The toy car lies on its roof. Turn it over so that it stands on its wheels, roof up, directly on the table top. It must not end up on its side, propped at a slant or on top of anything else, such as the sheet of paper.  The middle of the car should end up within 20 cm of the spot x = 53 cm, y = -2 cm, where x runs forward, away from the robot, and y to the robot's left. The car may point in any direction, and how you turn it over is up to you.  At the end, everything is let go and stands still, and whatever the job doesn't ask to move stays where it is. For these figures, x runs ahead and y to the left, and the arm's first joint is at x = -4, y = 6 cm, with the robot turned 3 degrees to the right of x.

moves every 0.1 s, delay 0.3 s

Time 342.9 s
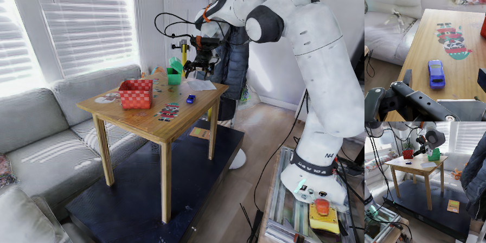C531 R513570457469546417407501536087e573503411

done
